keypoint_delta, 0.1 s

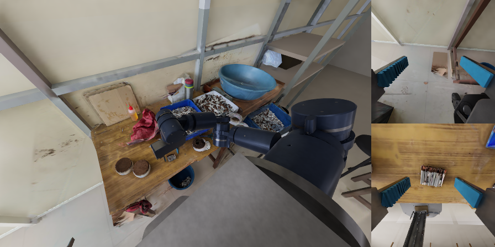R -72 615 299, 0 100 0, 82 0 57, 76. L -542 764 -78, -44 69 57, 78 -1 62, 92. Base. Head -38 50. Camera 656, 1 76 65, 100 -1 0

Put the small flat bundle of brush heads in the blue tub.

R500501501495500499505500501 L500500500 B500500500
